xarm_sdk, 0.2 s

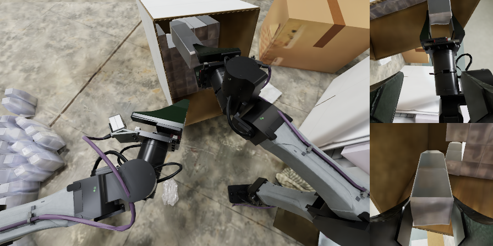R 389 -69 401, 98 16 -13, -12 -3 -99, 49. L 213 -14 394, 96 -28 -6, 4 -6 100, 87. Camera 54 -6 728, 37 -4 -93, -5 -100 3
right.set_servo_cartesian([389.2, -69.5, 401.2, -97.2, -0.6, -80.9])
right.set_gripper_position(480)
left.set_servo_cartesian([213.0, -14.2, 393.7, 93.3, -2.8, 73.4])
left.set_gripper_position(846)

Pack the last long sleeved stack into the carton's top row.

right.set_servo_cartesian([421.8, -60.9, 384.7, -99.5, -1.7, -82.4])
right.set_gripper_position(67)
